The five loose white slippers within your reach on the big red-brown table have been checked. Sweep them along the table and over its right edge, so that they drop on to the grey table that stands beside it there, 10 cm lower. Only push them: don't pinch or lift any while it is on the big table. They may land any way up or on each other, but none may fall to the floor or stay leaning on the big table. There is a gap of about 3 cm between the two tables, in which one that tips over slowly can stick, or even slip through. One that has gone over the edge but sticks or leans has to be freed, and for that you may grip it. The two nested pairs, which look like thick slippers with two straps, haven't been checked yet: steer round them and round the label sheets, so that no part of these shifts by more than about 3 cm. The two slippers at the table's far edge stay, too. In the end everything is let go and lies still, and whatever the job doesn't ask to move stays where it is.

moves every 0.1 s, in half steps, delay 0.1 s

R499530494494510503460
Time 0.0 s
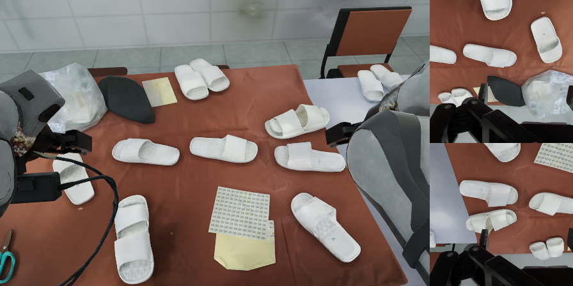C549 R569618352497588547400500493088e563574202 L426615344496587549400499492088e449573194

R499560488489518509460
R499572490487520509460
R501566492489520509468
R497566490489522507478
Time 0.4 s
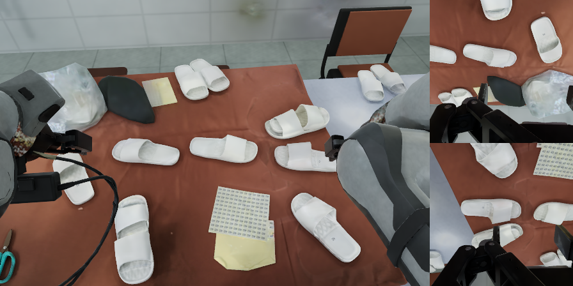C549 R569628350497591541400495503064e561573203 L426615344496587549400499492088e449573194

R497566490489522507488
R499566490489522507500
R499566490489522507500
R499566492489520505500
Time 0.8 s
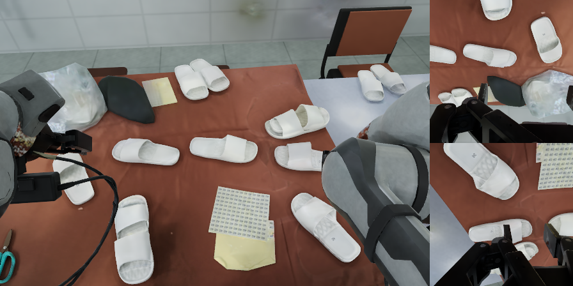C549 R569644347497595532403490523042e558569207 L426615344496587549400499492088e449573194

R499566490489522505500
R499566490487524505500
R499566490487522505500
R499566492490522503500
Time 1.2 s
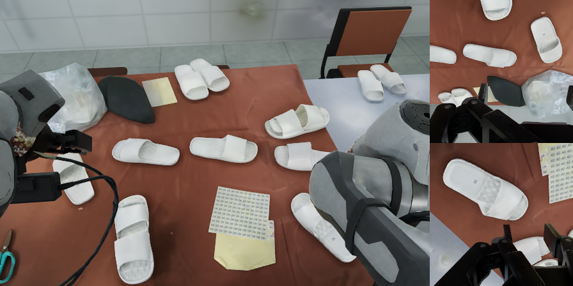C549 R569658344498597524409489540042e555563214 L426615344496587549400499492088e449573194

R501568492490522503500
R499568490490522503500
R499566492490522503500
R499566490490522503500
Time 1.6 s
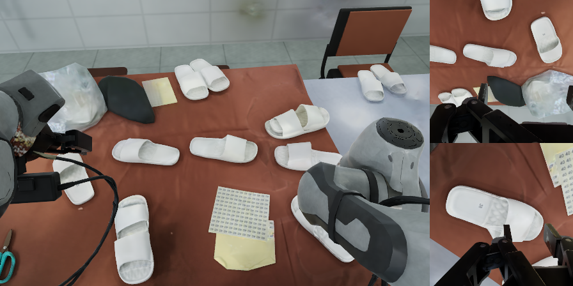C549 R568672341499599515417490555042e553555226 L426615344496587549400499492088e449573194

R499566490490522501500
R499562492492520499500
R499552494492518499500
R499544494494516499500
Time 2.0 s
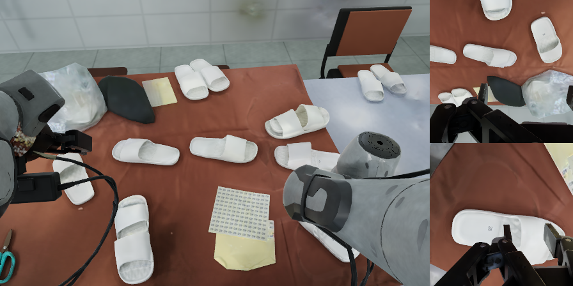C549 R568686339500600507427495568042e547550243 L426615344496587549400499492088e449573194

R500536496494512499500
R500530496496508500500
R500516500
R500512500498504500500
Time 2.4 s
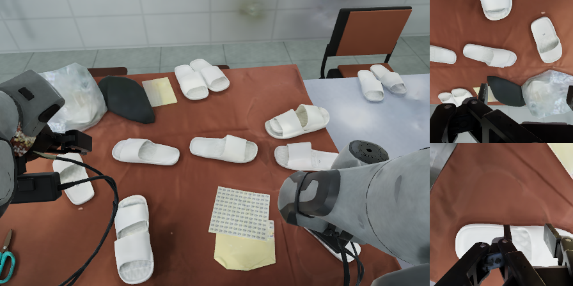C549 R568692337500600503433498574042e548548253 L426615344496587549400499492088e449573194

R500512498496506500500
R500516498496506500500
R502516500498506500500
R500516498
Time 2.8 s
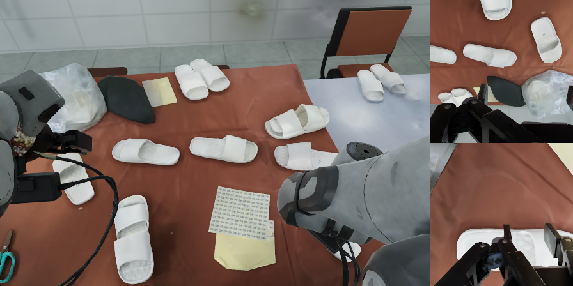C549 R568695337500600501436499577042e549547257 L426615344496587549400499492088e449573194

R500514498498504500500
R502510498
R502504500
Re492502503
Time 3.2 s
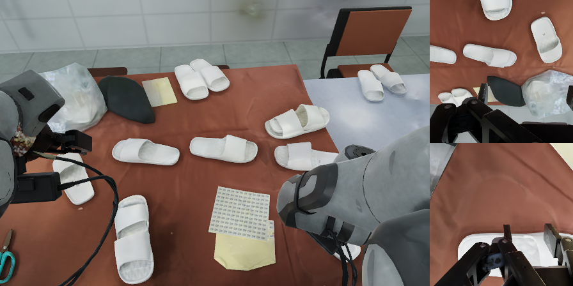C549 R568698336499600500438500578042e550547261 L426615344496587549400499492088e449573194

hold
hold
hold
hold
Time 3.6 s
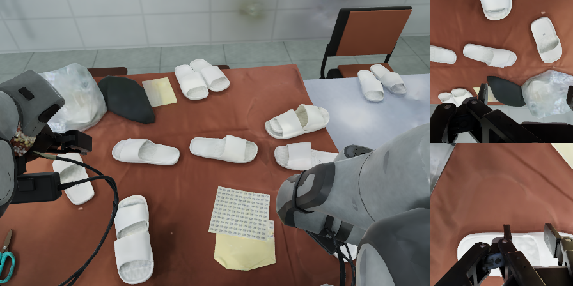C549 R568698337500600500438500578042e550547262 L426615344496587549400499492088e449573194

R498530500
R498558502
R503570506
R509556511
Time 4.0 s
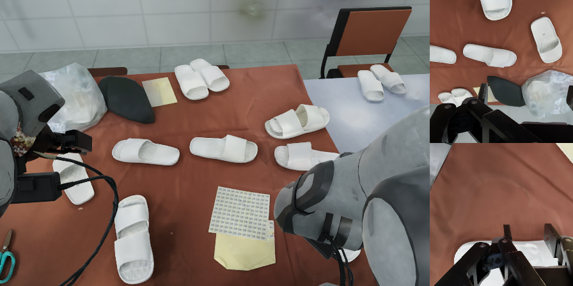C549 R567705336500600500438500578042e554547271 L426615344496587549400499492088e449573194

R513532514
R511522511
R526512517500492500500
R538508522500484500500
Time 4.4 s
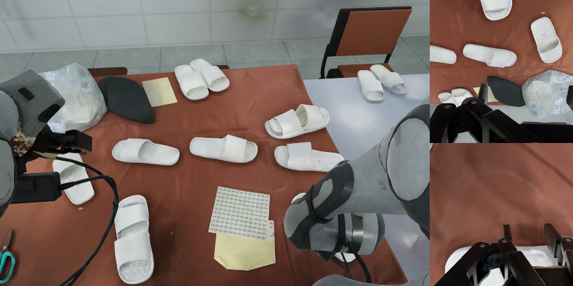C549 R570712338500600500437500577042e565549285 L426615344496587549400499492088e449573194

R549504526500474500500
R552504524500464500500
R553502528500462500500
R551502532500462502500
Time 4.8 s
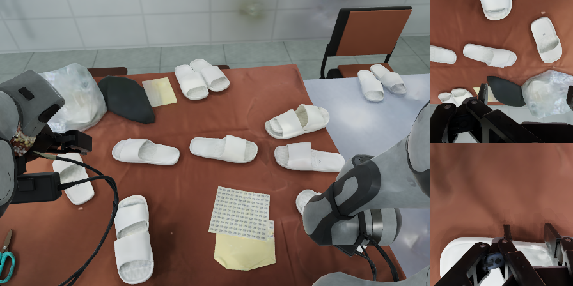C549 R581712343501600500421500562042e572550288 L426615344496587549400499492088e449573194

R546502536500462502500
R544502537500464502500
R539502543500462500500
R539502545500462500500
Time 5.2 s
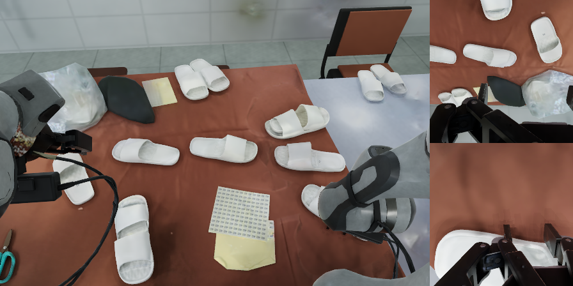C549 R590712351500600500407500536042e578552290 L426615344496587549400499492088e449573194

R537502549500462500500
R532502550500462502500
R525502547500468502500
R519502543500472502500
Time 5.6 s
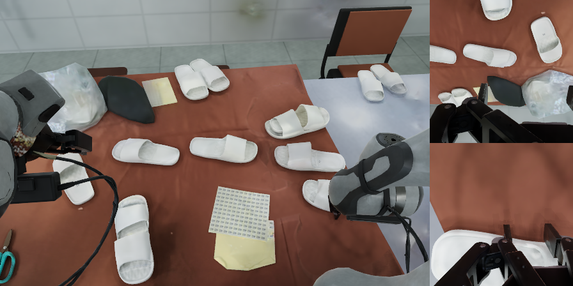C549 R598712360500600500400500508042e584555293 L426615344496587549400499492088e449573194

R506476515500484500500
R499450490
R485416486500490500500
R476404501500482502500
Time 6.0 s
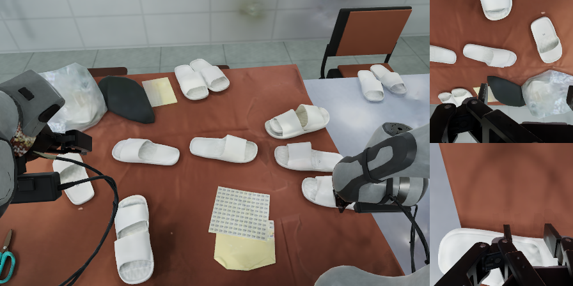C549 R600706362501600500400501497042e582554290 L426615344496587549400499492088e449573194

R464442518500472504500
R460486517500464502500
R459516519502464502500
R463508522502464502500
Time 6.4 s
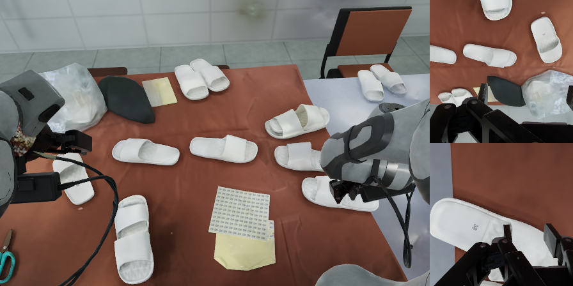C549 R593696365501600500403500474042e569549284 L426615344496587549400499492088e449573194

R461498524500462500500
R459498523500462500500
R459502521500462502500
R461502522500462502500
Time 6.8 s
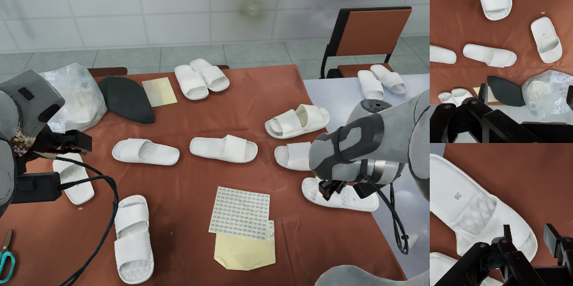C549 R585696369501600500415501448042e570550286 L426615344496587549400499492088e449573194

R461500522500462502500
R459500521500462502500
R459500521500464502500
R459502523500464500500
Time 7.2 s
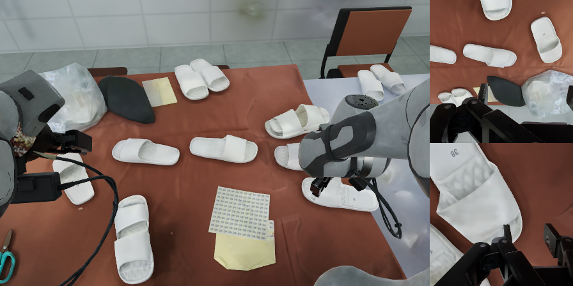C549 R577696373500600500434500425042e571551288 L426615344496587549400499492088e449573194

R461502522500462500500
R461502522500462502500
R461500522500462502500
R461500522500466502500
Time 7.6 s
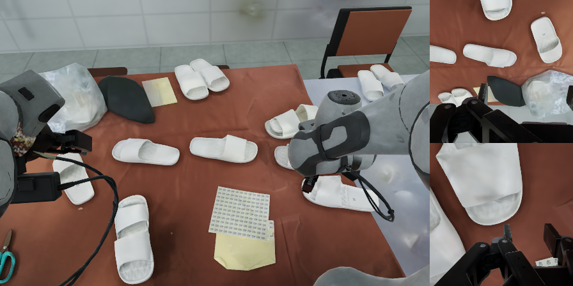C549 R570696377501600500455500411042e573552291 L426615344496587549400499492088e449573194

R474500513500480502500
R479500512500482502500
R481502512500480500500
R474502513500482500500
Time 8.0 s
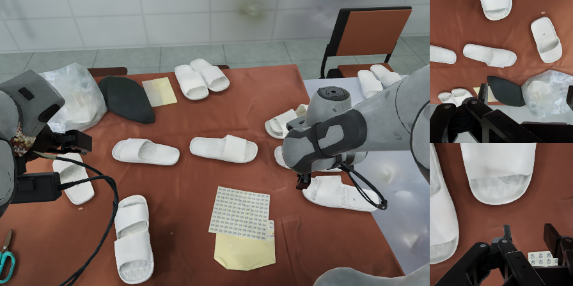C549 R564696380500600500475500403042e574553293 L426615344496587549400499492088e449573194

R481502510500484502500
R489500507500492502500
R491504505500494502500
R487506507500490502500
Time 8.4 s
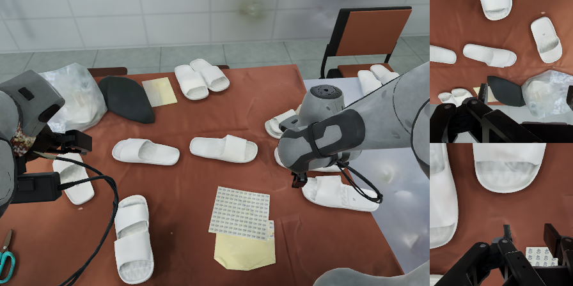C549 R561696382501600500485500401042e575554295 L426615344496587549400499492088e449573194

R483508508500488502500
R487508511502490502500
R491504505
R496502504
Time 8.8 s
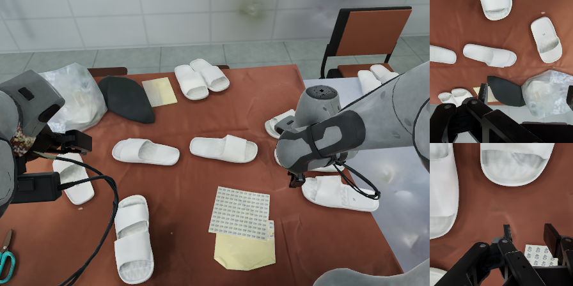C549 R559698383500600500492500400042e577555297 L426615344496587549400499492088e449573194

hold
hold
hold
hold
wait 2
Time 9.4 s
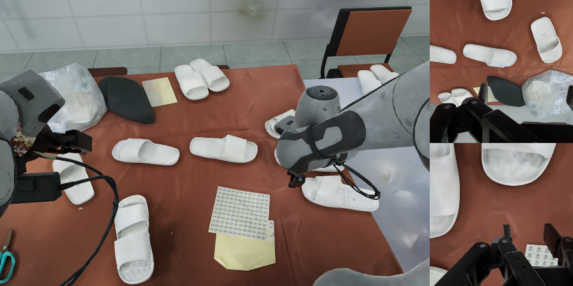C549 R559698383500600500492500400042e577555297 L426615344496587549400499492088e449573194

R515500524500516500500
R535500546500530500500
R535502542498522500500
R520504522498512500500
R504528504
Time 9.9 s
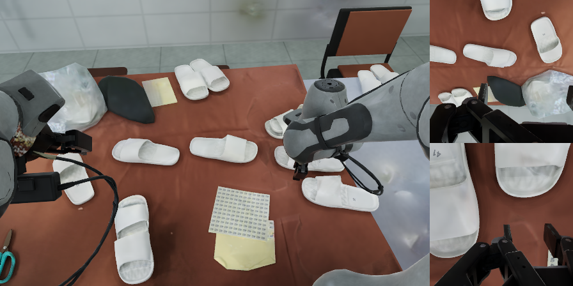C549 R564698390499600500478500403042e581558300 L426615344496587549400499492088e449573194

R502554500
R504568500
R512556503
R518530502
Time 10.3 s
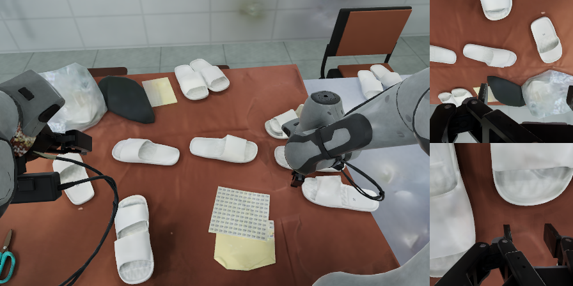C549 R565708390499600500475499403042e584563307 L426615344496587549400499492088e449573194

R516518498
R531510490500496498500
R542508483500494498500
R556504472502488500500
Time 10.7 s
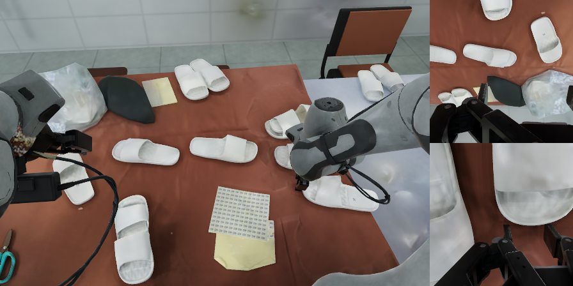C549 R569712389500600499477499403042e586565309 L426615344496587549400499492088e449573194

R562500467502482500500
R565498463500482500500
R563496475500490500500
R564496483
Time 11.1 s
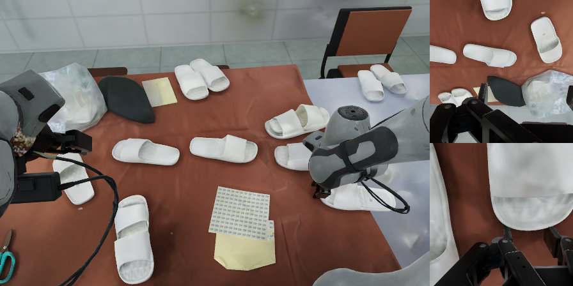C549 R583713382500600500488500401042e591563304 L426615344496587549400499492088e449573194

R566498486
R568500486
R568500488
R568498488
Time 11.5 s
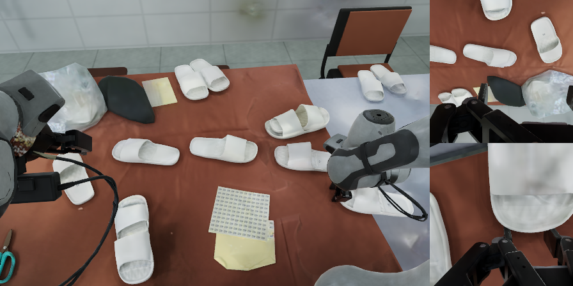C549 R595713379500600500488500401042e595563300 L426615344496587549400499492088e449573194

R566500488
R568500488
R570500488
R568500488
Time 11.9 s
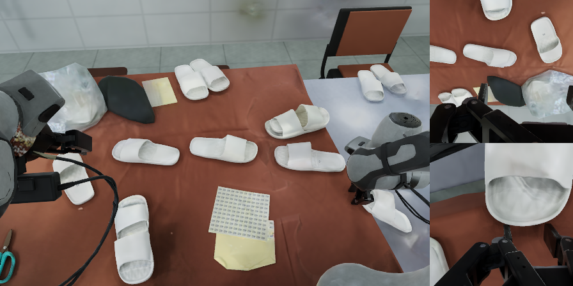C549 R612712376500600500488500401042e599564297 L426615344496587549400499492088e449573194

R568500490e513506493
R568502490
R545500493
R523460497
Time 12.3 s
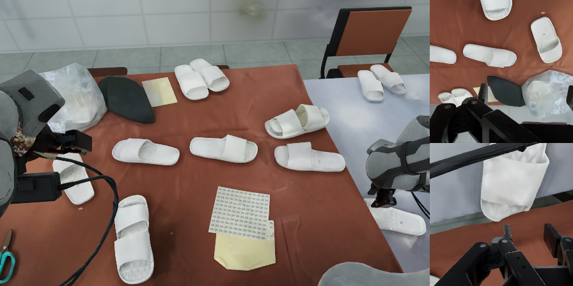C549 R626713374500600500488500401042e602564294 L426615344496587549400499492088e449573194

R512420499
R504406502498506498500
R489428509498512500500
R466474534500522502500
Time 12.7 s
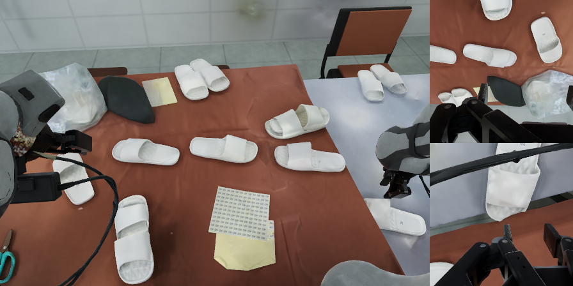C549 R628698375501600500485500401042e597559290 L426615344496587549400499492088e449573194

R464494550500532502500
R459504560498534500500
R463502556498534498500
R467498555498534498500
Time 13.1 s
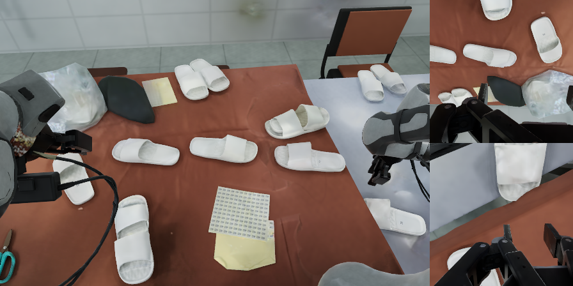C549 R620696385499600500463500407042e595560294 L426615344496587549400499492088e449573194

R463500556500534500500
R463502558498534500500
R463502556498534498500
R465500556498534498500
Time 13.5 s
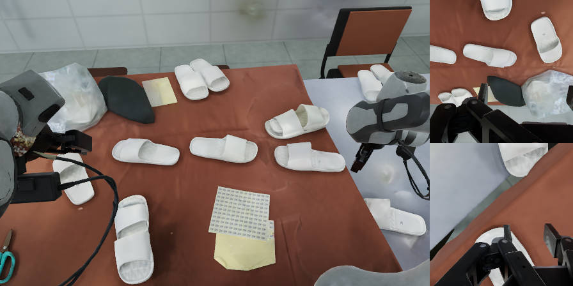C549 R613696396499600501443500418042e594563300 L426615344496587549400499492088e449573194

R465500556500534498500
R465500556498534500500
R463500558498534500500
R463500558498534500500
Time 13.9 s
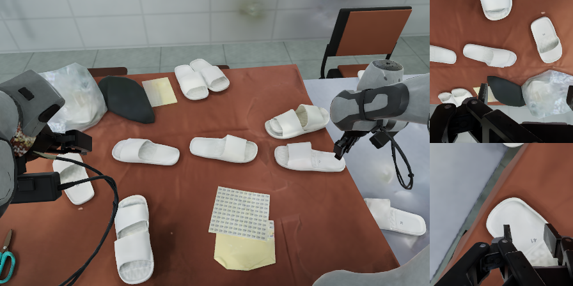C549 R603696409499600500422500438042e592567309 L426615344496587549400499492088e449573194

R465500558500534498500e475522541
R465500556500534498500e473524541
R461498558498534500500
R466490550498532500500
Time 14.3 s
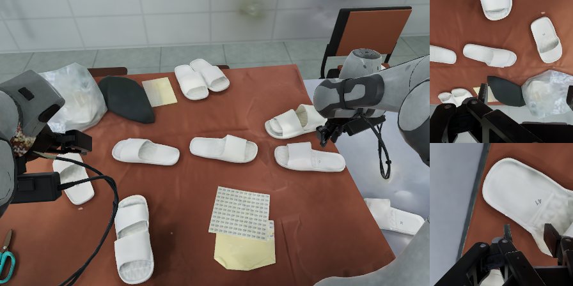C549 R596696420500600501410500457042e588571316 L426615344496587549400499492088e449573194

R477484544500526500500
R482482530500518498500
R485498522498514500500
R490512519498512500500
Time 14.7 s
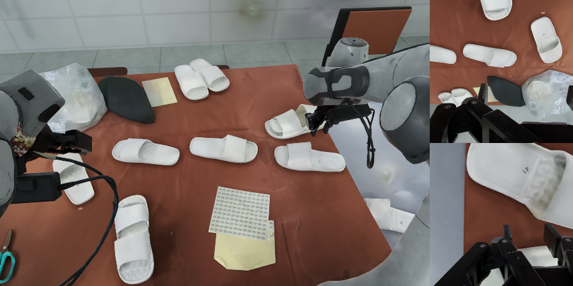C549 R589694429500600500403500477042e585575321 L426615344496587549400499492088e449573194

R492516517500510500500
R494510515500508498500
R494506513500506498500
R495508511500506500500
